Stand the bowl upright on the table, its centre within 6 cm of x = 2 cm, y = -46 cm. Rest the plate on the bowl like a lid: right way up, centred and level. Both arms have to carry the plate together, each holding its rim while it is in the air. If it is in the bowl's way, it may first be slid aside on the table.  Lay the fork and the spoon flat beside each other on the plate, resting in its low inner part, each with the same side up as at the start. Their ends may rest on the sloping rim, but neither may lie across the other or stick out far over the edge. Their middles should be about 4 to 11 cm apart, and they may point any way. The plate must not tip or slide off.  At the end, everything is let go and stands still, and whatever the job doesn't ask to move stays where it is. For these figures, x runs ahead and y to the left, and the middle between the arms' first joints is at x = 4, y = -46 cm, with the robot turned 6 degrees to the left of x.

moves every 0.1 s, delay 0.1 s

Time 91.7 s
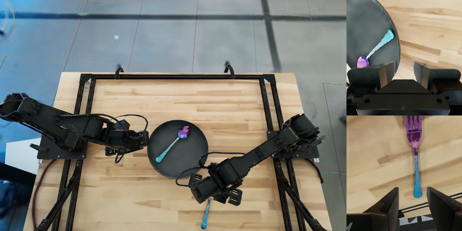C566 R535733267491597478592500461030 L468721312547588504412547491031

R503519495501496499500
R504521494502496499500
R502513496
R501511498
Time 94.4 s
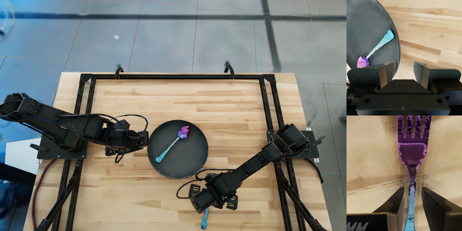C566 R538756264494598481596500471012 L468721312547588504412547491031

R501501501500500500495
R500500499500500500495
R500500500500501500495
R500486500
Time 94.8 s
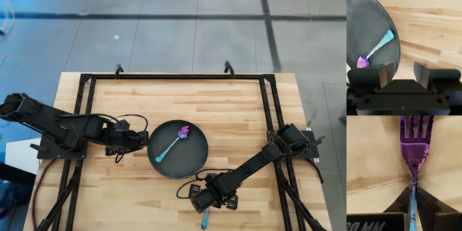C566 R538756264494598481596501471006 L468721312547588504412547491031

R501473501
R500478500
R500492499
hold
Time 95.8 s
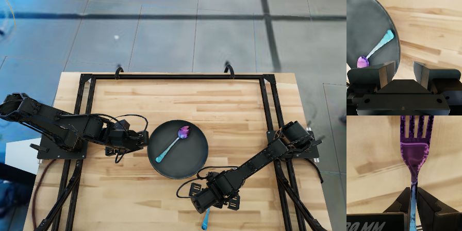C566 R537745263493598481595500469006 L468721312547588504412547491031

R495450515500510499495
R490460521500509500495
R488471524500509500495
R486483528500508500495
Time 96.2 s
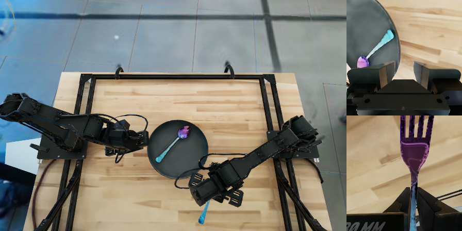C566 R534727269492598482590500457006 L468721312547588504412547491031

R485488530500507501495
R484494532500507500495
R483497532500506500495
R483499532500505500495
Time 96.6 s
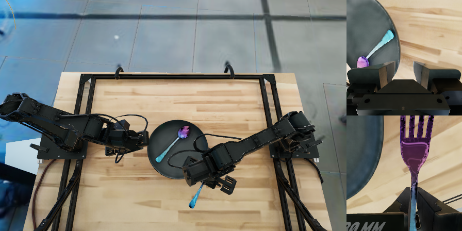C566 R528723281489598484585501447006 L468721312547588504412547491031

R484501532500505500494
R484502532500505500495
R484502532500505500495
R484503532501504500495
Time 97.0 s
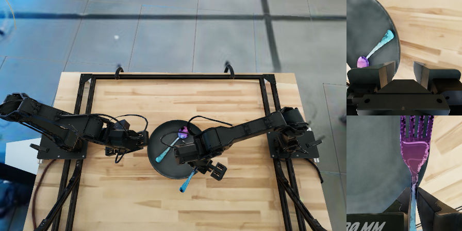C566 R522723293488598484581500442006 L468721312547588504412547491031

R484503532501504501495
R490502519
R492503516500503500495
R491506516500504500495
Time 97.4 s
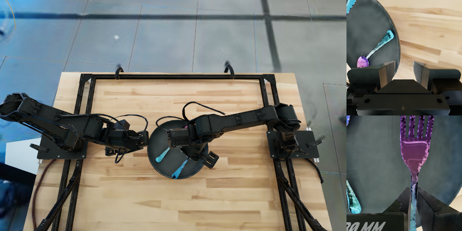C566 R516725304487598485578501438006 L468721312547588504412547491031

R491506519500504500495
R494504511
R496506505500502500495
R497509504
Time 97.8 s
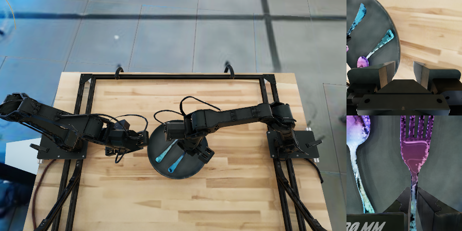C566 R514727310486598486575501434006 L468721312547588504412547491031

R499510503500502500495
R499508503
R499507502
R499505501500501500495
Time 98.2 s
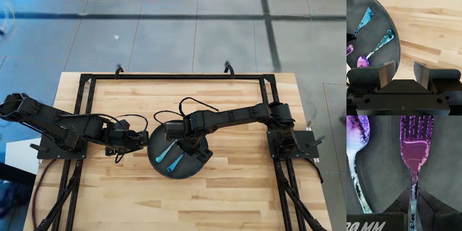C566 R513730311486598486574501433006 L468721312547588504412547491031

R500505501
R500505502
R499504502500501500495
R500504502
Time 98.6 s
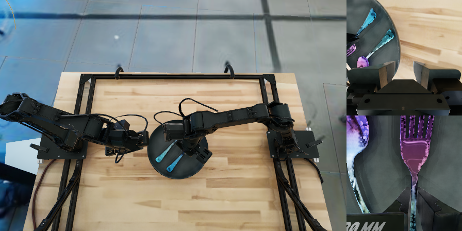C566 R513732311486598486573501432006 L468721312547588504412547491031

R500502501500501500517
R500501500500501500516
R500500500500500500513
hold
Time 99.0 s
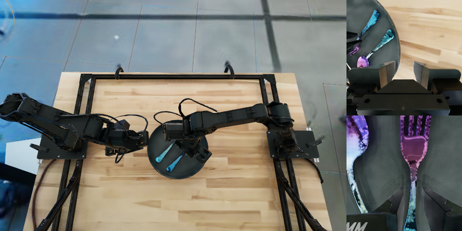C566 R512733312486598486572501431019 L468721312547588504412547491031

hold
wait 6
R503484500500500501506
R506467500499500503506
R515464501499500504509
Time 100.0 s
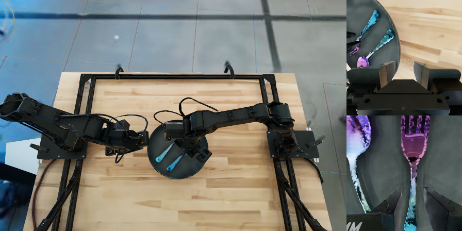C566 R513729312485598486572501431024 L468721312547588504412547491031

R523471503500500504506
R525477502500500504507
R526479503500500503505
R526480502500500502507
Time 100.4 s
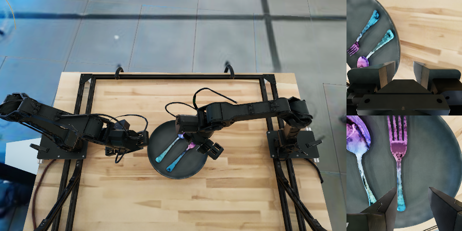C566 R521717312479597486572505431034 L468721312547588504412547491031

R527480502500500502505
R527480502500500503508
R527480503499500504506
R527480503499500504509
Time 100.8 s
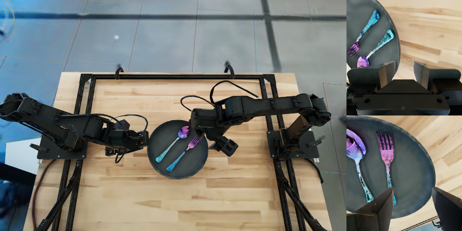C566 R532709313476596486572508431042 L468721312547588504412547491031

R527480503500500503506
R516489501
R506497500
hold
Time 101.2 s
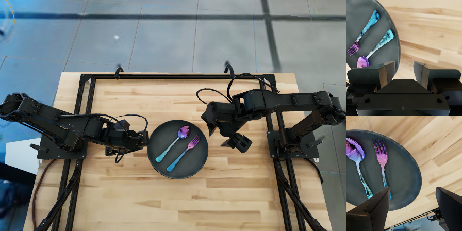C566 R540702314472595485571510431049 L468721312547588504412547491031

hold
hold
hold
hold
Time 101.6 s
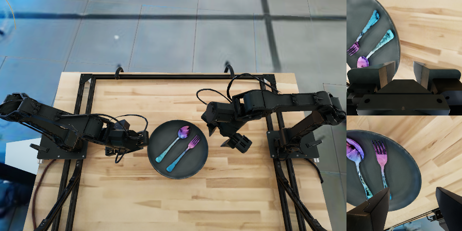C566 R540703314472595485571510431049 L468721312547588504412547491031

hold
hold
hold
hold
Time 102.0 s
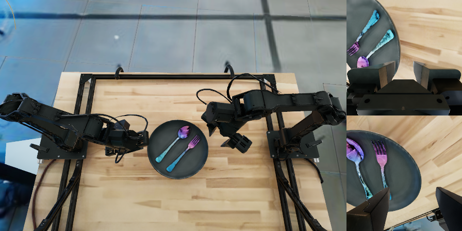C566 R540703314472595485571510431049 L468721312547588504412547491031

hold
hold
hold
hold
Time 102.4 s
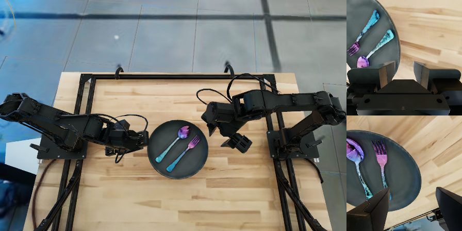C566 R540703314472595485571510431049 L468721312547588504412547491031

done
